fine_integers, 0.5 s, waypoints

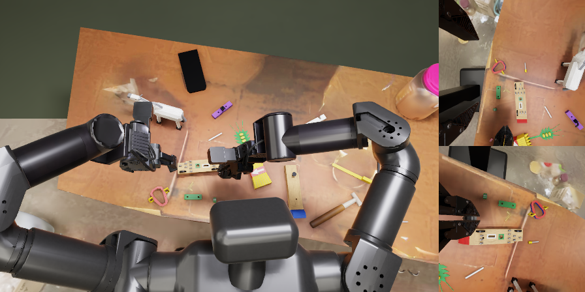R 323 34 136, -2 40 -92, 99 11 2, 6. L 291 240 292, 0 1 -100, 0 -100 -1, 103. Camera 13 58 1315, 32 -1 -95, -1 -100 1
32324,3380,13644,-18819,-21055,-4169,610,29086,23986,29210,-31318,-26,-72,10300

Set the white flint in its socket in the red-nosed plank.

35777,7087,9964,-19094,-21089,-3777,0,29096,23990,29213,-31318,-23,-78,10300
